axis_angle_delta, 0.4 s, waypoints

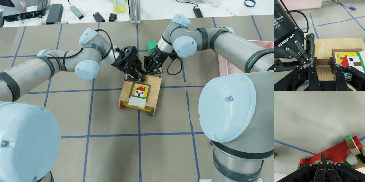R 609 -46 35, -33 47 -82, -82 -57 0, 0. L 574 -30 88, -18 -68 -71, -96 27 0, 33. Camera 177 -20 801, 41 3 -91, -2 -100 -4

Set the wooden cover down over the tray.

right position: 0.1 -0.1 0.0; rotation: 0.02 -0.87 -0.49 0.2
left position: 0.3 -0.1 0.0; rotation: 0.02 -0.99 -0.15 0.2; gripper: 0.0
